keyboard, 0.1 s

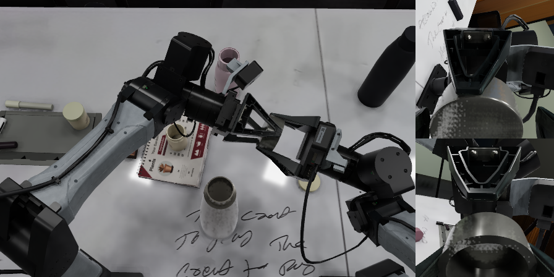R 99 592 280, -92 -17 35, 39 -28 88, 59. L 92 586 279, 92 19 -35, 7 -95 -31, 85. Camera 900, -1 91 42, 100 1 0

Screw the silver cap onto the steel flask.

R> x40 L> x4
